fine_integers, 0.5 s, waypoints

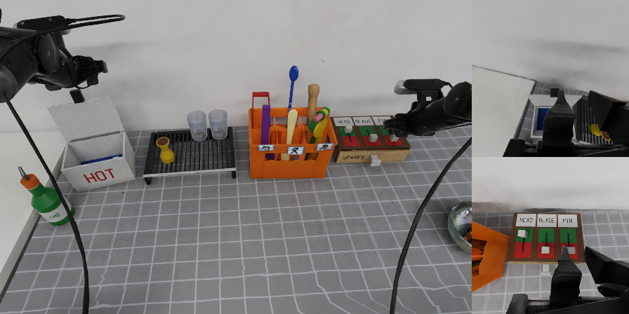R 522 -358 100, 57 0 -82, 0 -100 0, 34. L 546 379 254, 71 17 -68, 22 -98 -1, 44. Camera 11 35 589, 66 2 -75, 0 -100 -3
52209,-35810,9968,-29931,49,-9417,3407,54642,37942,25414,-27766,-3028,-12045,4444

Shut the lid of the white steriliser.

52215,-35787,9953,-29923,50,-9416,3370,52872,41059,23892,-27868,-3230,-11702,4452
